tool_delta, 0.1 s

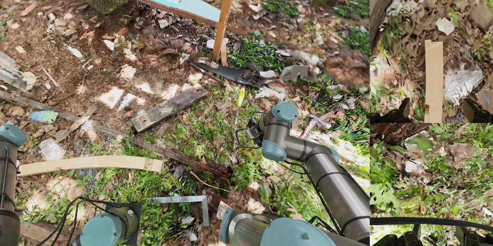R 332 867 249, 0 100 0, -39 0 92, 55. L -700 794 117, 0 100 0, -15 0 99, 81. Camera 975, 0 94 35, 100 0 0

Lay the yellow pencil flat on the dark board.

R501466500500500500501 L500500500500500500499
